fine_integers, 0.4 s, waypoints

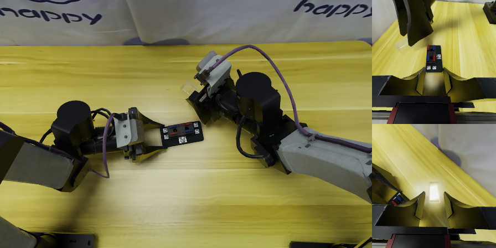R 361 -4 42, 58 70 -41, 77 -64 0, 54. L 255 80 18, 19 -95 -24, -98 -19 0, 50. Camera 143 11 629, 23 2 -97, 3 -100 -1
36098,-427,4155,-20882,-9844,-13512,5359,25518,7986,1754,15431,-12658,12122,4984

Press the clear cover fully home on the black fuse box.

37152,383,5502,-20306,-9867,-13977,5420,25826,8207,1565,15719,-12574,12236,3482
